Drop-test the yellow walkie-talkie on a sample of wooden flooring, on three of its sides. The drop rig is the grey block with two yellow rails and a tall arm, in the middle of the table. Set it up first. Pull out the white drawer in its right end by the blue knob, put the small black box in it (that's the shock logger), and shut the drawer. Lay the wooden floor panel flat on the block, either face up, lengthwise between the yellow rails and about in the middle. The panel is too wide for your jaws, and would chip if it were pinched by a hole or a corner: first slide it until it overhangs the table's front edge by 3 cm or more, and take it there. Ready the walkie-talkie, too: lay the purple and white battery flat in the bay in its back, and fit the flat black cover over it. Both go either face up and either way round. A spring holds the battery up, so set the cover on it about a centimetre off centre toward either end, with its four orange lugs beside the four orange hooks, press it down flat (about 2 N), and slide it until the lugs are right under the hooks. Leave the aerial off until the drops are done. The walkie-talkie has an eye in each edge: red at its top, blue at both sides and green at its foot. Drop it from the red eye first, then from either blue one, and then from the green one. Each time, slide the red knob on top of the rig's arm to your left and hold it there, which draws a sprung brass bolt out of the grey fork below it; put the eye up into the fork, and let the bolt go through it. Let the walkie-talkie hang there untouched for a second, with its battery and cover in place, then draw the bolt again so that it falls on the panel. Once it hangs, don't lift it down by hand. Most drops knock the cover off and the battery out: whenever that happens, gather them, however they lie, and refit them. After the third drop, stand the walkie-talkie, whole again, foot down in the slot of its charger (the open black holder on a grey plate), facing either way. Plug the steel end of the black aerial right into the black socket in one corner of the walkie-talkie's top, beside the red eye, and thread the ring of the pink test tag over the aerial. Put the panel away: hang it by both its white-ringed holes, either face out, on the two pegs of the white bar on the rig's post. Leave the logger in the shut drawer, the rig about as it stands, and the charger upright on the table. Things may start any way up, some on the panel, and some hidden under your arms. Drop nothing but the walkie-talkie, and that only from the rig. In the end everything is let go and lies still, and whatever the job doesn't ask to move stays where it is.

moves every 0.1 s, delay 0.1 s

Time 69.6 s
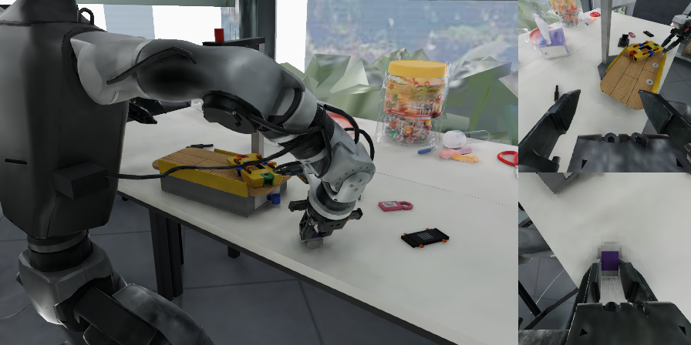C523 R523587394483586549594499533023e498518353 L448559463586551499500498400083e372508455

R491454514501499501490
R485451523502498501490
R478452531501497501490
R474455536501497501490
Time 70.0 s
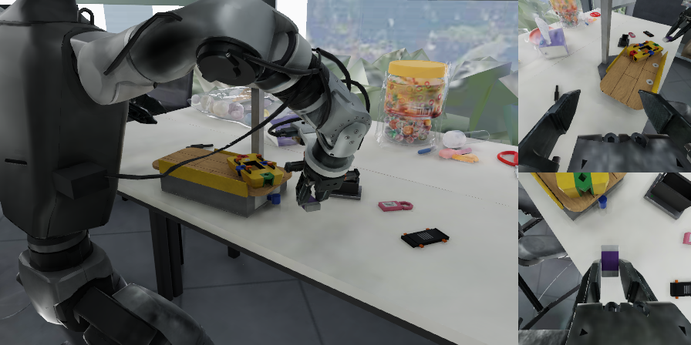C523 R521572399484586548593497535023e496507354 L448559463586551499500498400083e372508455

R474467536501497502490
R476476533500497502490
R478482531
R479488531499498499490
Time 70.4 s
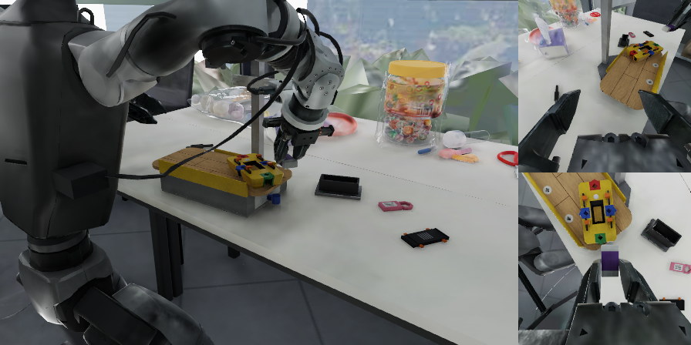C523 R511560413479584550592499540023e496506355 L448559463586551499500498400083e372508455

R480494530498497498490
R484498527498498497490
R491501515497500497490
R494509508496501498490
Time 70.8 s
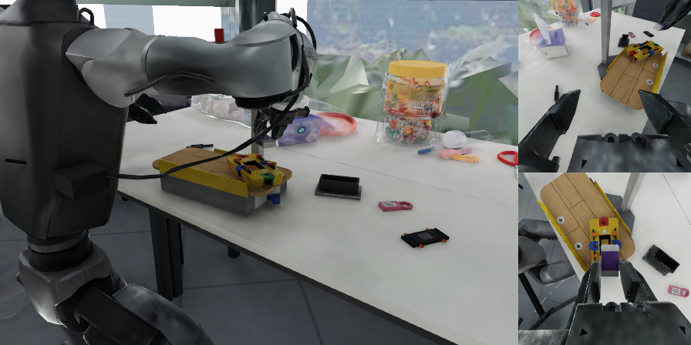C523 R504557423478584549590498543023e501516360 L448559463586551499500498400083e372508455

R495512509
R494511511499499499490
R496509509
R497507508
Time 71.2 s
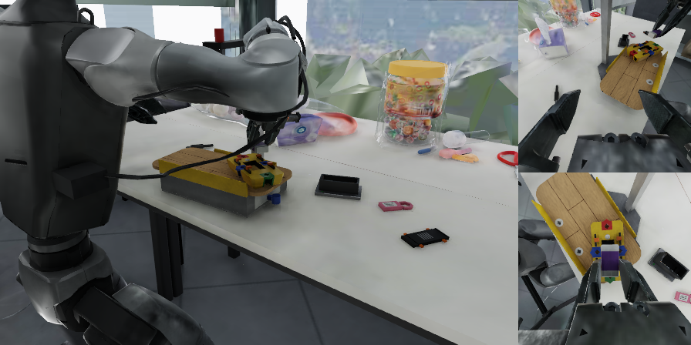C523 R501561427478586546590500543023e504520364 L448559463586551499500498400083e372508455

R498505507
R498504507501499498490
R498504507
R497504507
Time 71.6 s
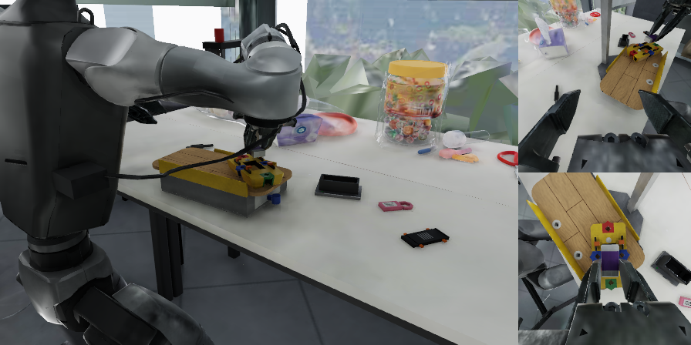C523 R500564429478586546590500544023e504522367 L448559463586551499500498400083e372508455

R498502507
R499500505
R501499503
R501498502
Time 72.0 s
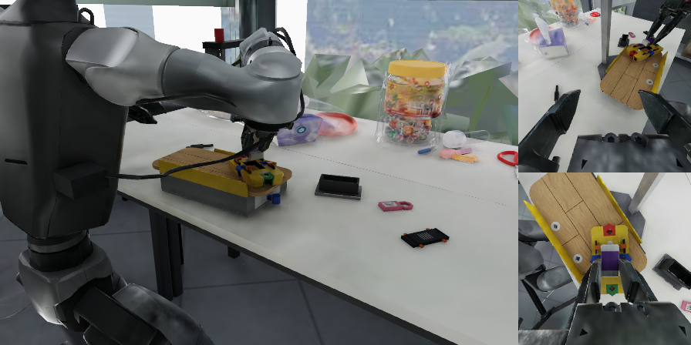C523 R499565430478586546590500544023e505524368 L448559463586551499500498400083e372508455

R501498502
R501498502
R501498502
R500498502
R500499502
hold
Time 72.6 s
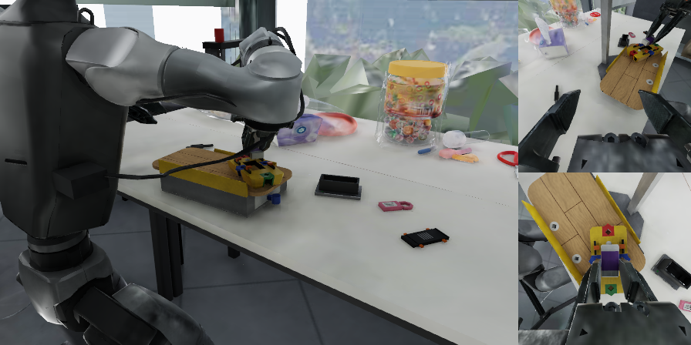C523 R499565430479586546590498544023e505524368 L448559463586551499500498400083e372508455

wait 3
R501504499500498500490
R501509499
R501509498
R501509498499499500490
R501509498
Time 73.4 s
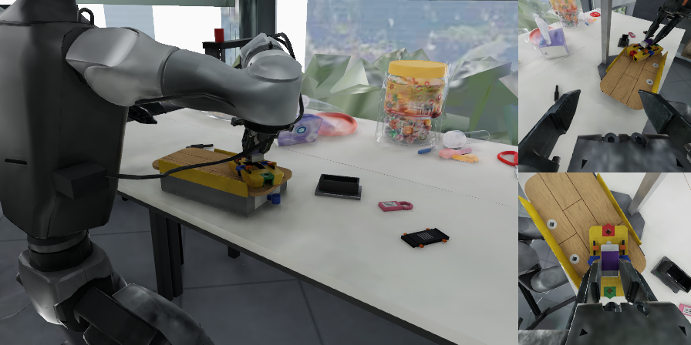C523 R499567431479586547588497547023e504525368 L448559463586551499500498400083e372508455

R501510497499498501490
R500507498
R500504499
R499505498
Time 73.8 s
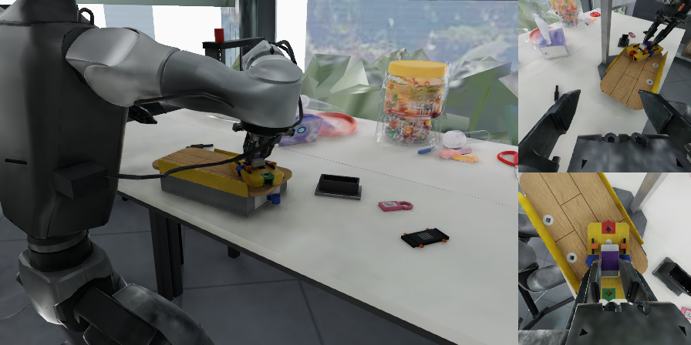C523 R500569431478586546588497548023e504525367 L448559463586551499500498400083e372508455

R499508498
R499509498
R500506499
R500504498
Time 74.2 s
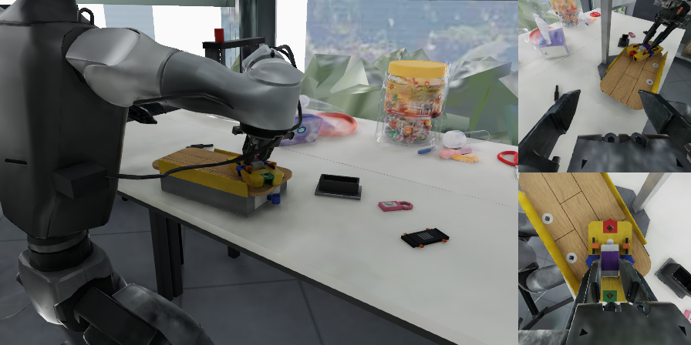C523 R499570431477585547587497549023e504526367 L448559463586551499500498400083e372508455

R500505498499501500514
R500505498498501500508
R500505497498501500505
R498505496
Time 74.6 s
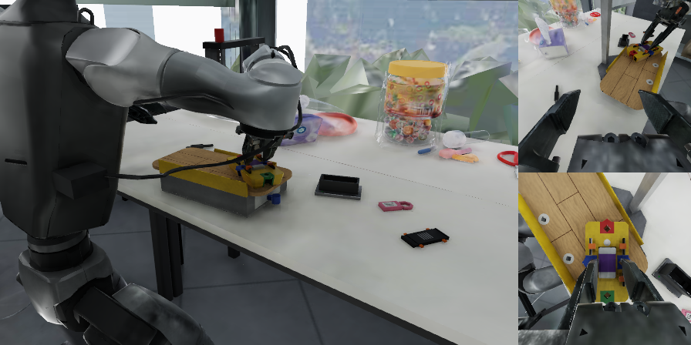C523 R500570431478585547588496548031e504526367 L448559463586551499500498400083e372508455

R499504496
R499505496
R499504496
R499504496
R499505496
R499504496
R499504496
R499504496
R499505496
R499505496
R499504496
R498504496
R499504496
R499505496
R499504496
R503492494498503501500
R507479492498506501500
R517478488499514501505
